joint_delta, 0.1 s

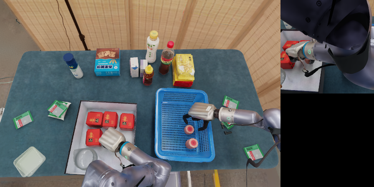R joints 21 -81 68 -53 -42 -61 -76, 348 -307 78, -55 30 -78, 64 75 -17, 52, tips -20 86 120, -36 130 136, -34 80 85, -48 80 71, -62 79 58. L joints -126 -123 -15 -49 -82 94 37, 336 59 38, 9 -8 -99, 73 69 1, 39, tips -7 89 121, 8 125 142, 19 78 94, 34 77 79, 51 79 68. Camera 199 -22 831, 41 -7 -91, -12 -99 2

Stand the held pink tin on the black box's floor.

R500500500500500500500506t500501499i500500500 L517508507486499500490461t500500500m500500500
